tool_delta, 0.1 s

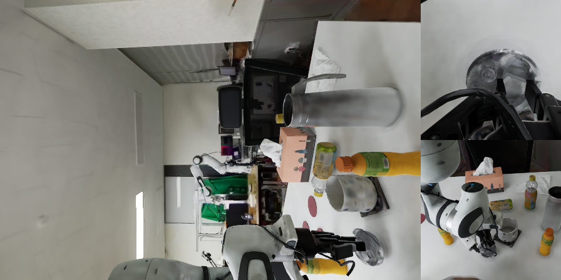R 613 335 128, 0 100 0, 99 0 -13, 27. Camera 386, 97 -7 -25, 7 100 0

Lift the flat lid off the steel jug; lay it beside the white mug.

R498499513500500502474
